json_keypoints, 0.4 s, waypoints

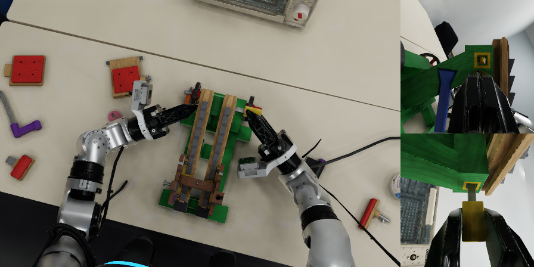R 382 -83 121, 58 76 29, -50 5 87, 18. L 374 28 106, 49 -84 24, -42 1 91, 0. Camera 143 -40 808, 25 6 -97, 23 -97 0
{"right": {"points": [312.8, -174.6, 86.5, 391.5, -83.8, 104.4, 372.8, -81.9, 137.2]}, "left": {"points": [315.2, 129.2, 77.1, 369.3, 28.6, 115.0, 377.8, 28.3, 96.9]}}

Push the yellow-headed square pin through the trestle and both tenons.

{"right": {"points": [312.8, -174.8, 86.5, 387.0, -83.5, 112.1, 377.1, -82.5, 129.5]}, "left": {"points": [314.5, 120.5, 78.3, 367.9, 19.6, 116.6, 376.4, 19.2, 98.5]}}
